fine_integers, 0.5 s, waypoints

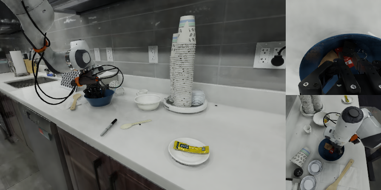R 632 156 24, 17 -3 -99, -48 87 -11, 25. Camera 136 -576 337, 74 59 -32, 61 -79 -5
63183,15574,2384,-7633,28887,-1138,2482

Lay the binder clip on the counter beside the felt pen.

58665,10948,11655,-3256,30268,-706,9
